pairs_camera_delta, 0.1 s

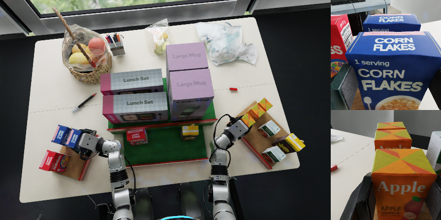R 344 49 874, 79 -53 32, 60 75 -26, 45. L -355 119 826, -95 -19 23, 25 -92 31, 67. Camera 926, -1 -31 -95

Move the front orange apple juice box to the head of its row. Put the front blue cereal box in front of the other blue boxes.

R: position x=-5 y=-2 z=+7 rotation rx=+0.0 ry=+0.3 rz=-0.7 grip=+27 | L: position x=+3 y=+0 z=+8 rotation rx=+0.0 ry=-0.5 rz=+0.7 grip=+15
